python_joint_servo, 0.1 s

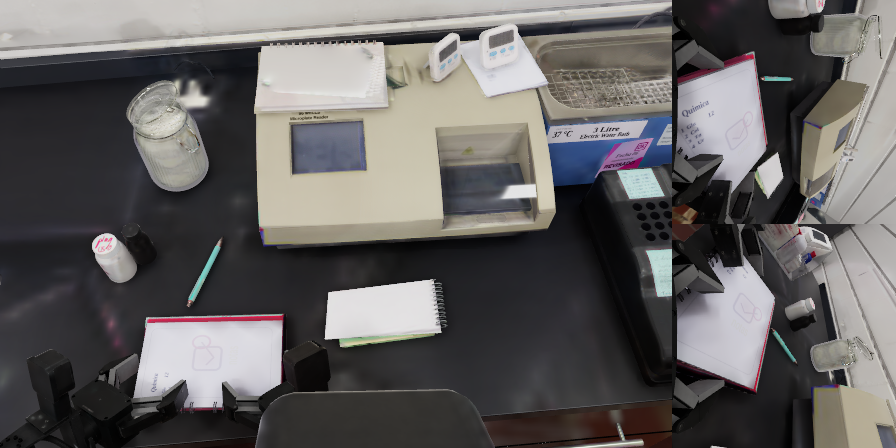R joints -13 -22 65 -131 -51 30 -50, 284 150 46, 66 63 -41, 56 -78 -29, 94. L joints -74 116 -128 -137 66 -17 -7, 280 279 52, 73 -55 -40, -47 -83 29, 94. Camera 5 7 859, 54 3 -84, 2 -100 -3
right.servo_j([-0.218, -0.382, 1.133, -2.291, -0.895, 0.525, -0.864])
right.gripper.move(0.094)
left.servo_j([-1.296, 2.023, -2.229, -2.389, 1.147, -0.292, -0.123])
left.gripper.move(0.094)

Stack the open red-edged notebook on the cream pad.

right.servo_j([-0.222, -0.369, 1.133, -2.303, -0.903, 0.526, -0.862])
right.gripper.move(0.090)
left.servo_j([-1.274, 2.023, -2.206, -2.410, 1.147, -0.284, -0.134])
left.gripper.move(0.090)
